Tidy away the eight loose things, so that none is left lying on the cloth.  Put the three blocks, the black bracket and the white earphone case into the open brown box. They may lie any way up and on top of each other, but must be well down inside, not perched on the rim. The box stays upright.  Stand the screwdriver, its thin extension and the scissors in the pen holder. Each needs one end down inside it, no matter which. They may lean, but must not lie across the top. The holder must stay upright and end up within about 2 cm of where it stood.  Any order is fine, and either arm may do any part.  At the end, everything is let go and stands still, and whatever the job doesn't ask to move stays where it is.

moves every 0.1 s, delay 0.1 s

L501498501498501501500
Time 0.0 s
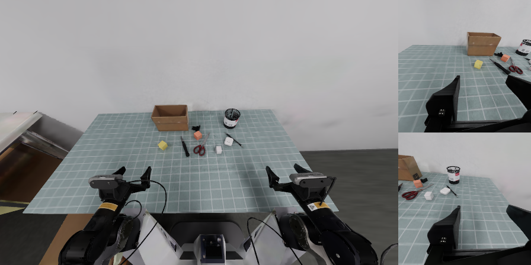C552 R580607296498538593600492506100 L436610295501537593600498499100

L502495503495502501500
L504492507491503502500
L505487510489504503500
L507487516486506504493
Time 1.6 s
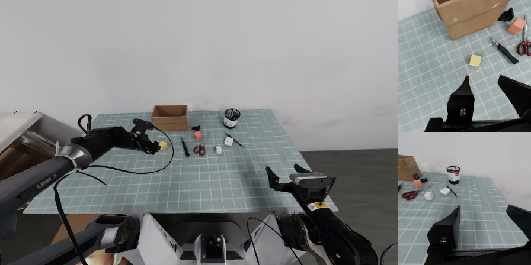C552 R580607296498538593600492506100 L444614324510592539593506464064

L504509516489507503500
L504507513490507503500
L504506512492506502500
L503505510493505502500
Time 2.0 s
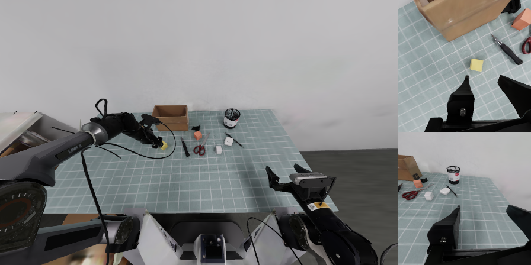C552 R580607296498538593600492506100 L445617330509596527590503457064

L503503506495503501500
L503503505495503501500
L503503506495503501500
L503504507495504502500
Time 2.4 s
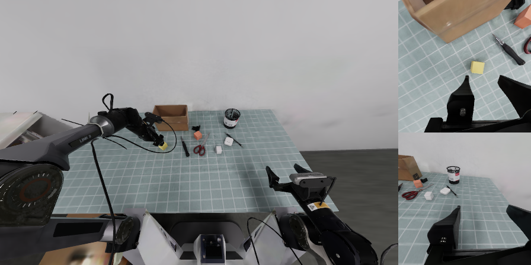C552 R580607296498538593600492506100 L445619333509598520589501454064

L503504507495504502500
L502502504496503501500
L502501501498502500500
L502500500
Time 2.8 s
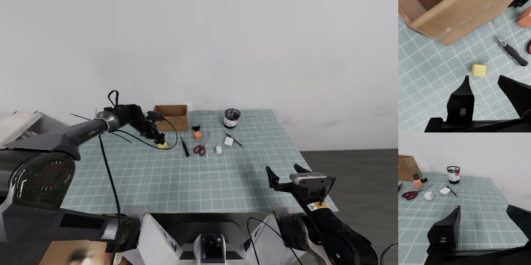C552 R580607296498538593600492506100 L445620335508598517588502452064

hold
hold
hold
hold
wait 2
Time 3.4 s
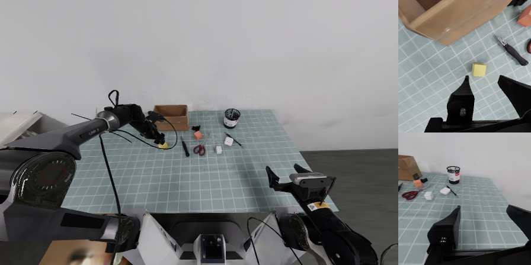C552 R580607296498538593600492506100 L445620335508598517587501451064

hold
hold
hold
L502508501500503500500
L503517502500505500500
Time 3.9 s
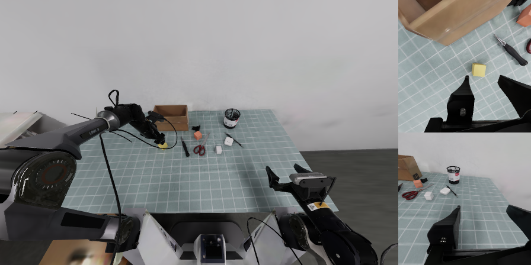C552 R580607296498538593600492506100 L446620335508598516587501450064

L504524502500506500500
L504525503500506500500
L503523502501505500500
L502516502501503500500
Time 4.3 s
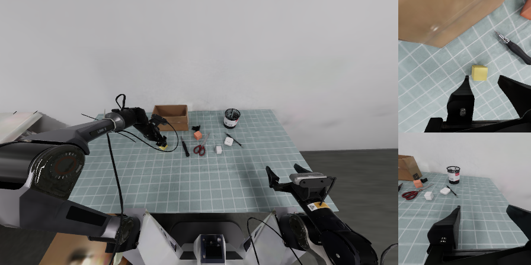C552 R580607296498538593600492506100 L447627335509599514583500444064

L501513501
L501512501
L501512501
L500512501
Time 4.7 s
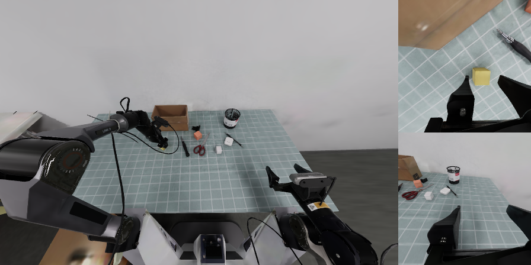C552 R580607296498538593600492506100 L447630336510598514582500443064

L500509500
L500509500
L500510500
L500510500
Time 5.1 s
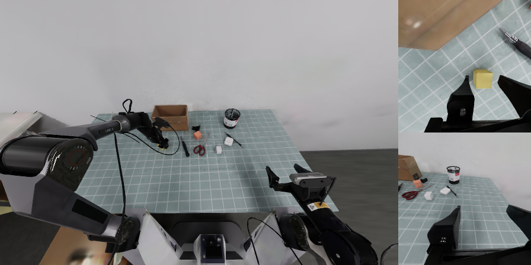C552 R580607296498538593600492506100 L448632336510598514582500443064

L500507499500500500487
L500505499501500500487
L500503499501500500494
L500503499
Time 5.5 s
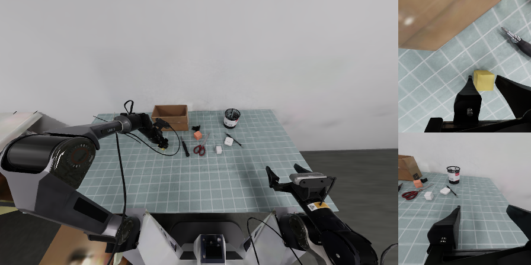C552 R580607296498538593600492506100 L448634337510598514582500443052

L500503499
L500503498
L500503499500500501460
L499503499500500501460
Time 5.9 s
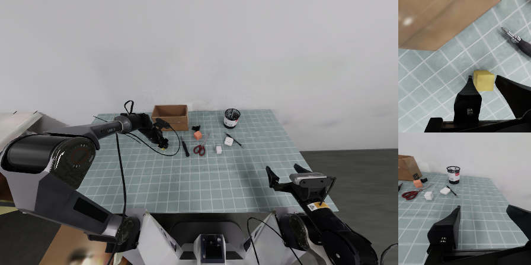C552 R580607296498538593600492506100 L448634337510598514582500443037

L499502499500499500463
L498502499501500500468
L498502499501500501468
L498502499500499501468
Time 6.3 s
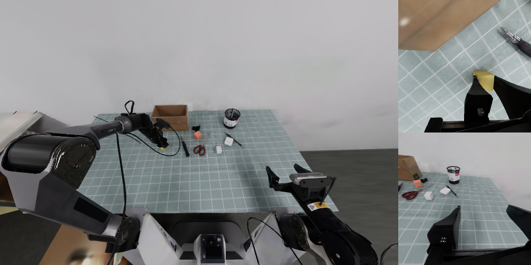C552 R580607296498538593600492506100 L448634336510598514582500443033

L498502499
L498502499
L498502499
L498502499
L499502499
L499502499
L499502499
hold
